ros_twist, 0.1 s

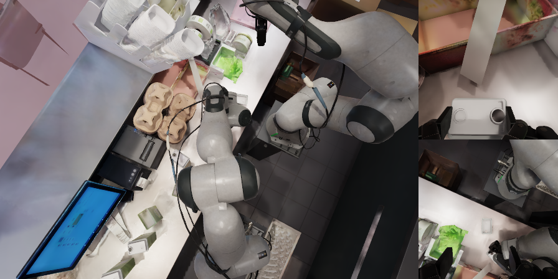R 260 -390 493, -23 3 -97, -40 91 12, 74. L 367 -240 22, 54 -21 -81, -36 -93 0, 70. Camera 185 125 1210, 8 -16 -98, -88 -47 0

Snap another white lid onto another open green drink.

right_twist: {linear: {x: 0.000, y: 0.000, z: 0.000}, angular: {x: 0.00, y: 0.00, z: 0.00}}
right_gripper: {position: 0.074}
left_twist: {linear: {x: 0.003, y: -0.002, z: 0.187}, angular: {x: -0.05, y: 0.13, z: 0.28}}
left_gripper: {position: 0.030}
